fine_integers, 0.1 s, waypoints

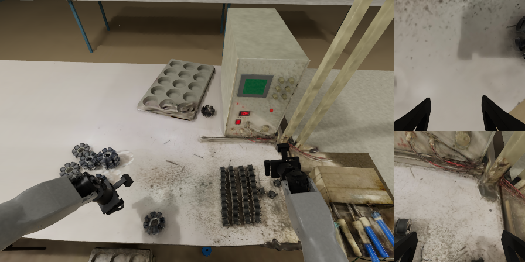R 603 -290 114, 79 -9 -61, 3 -98 17, 89. L 436 372 68, 13 -15 -98, -76 -65 0, 54. Base. Camera 155 59 841, 65 0 -76, 1 -100 0
60332,-29029,11439,26887,1521,13126,8927,43647,37239,6789,27678,-12746,2744,5362,0,0,0

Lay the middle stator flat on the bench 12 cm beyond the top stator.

60306,-29055,11382,26877,1523,13137,8926,44963,38571,7539,27713,-12499,2844,5486,-1,0,-11
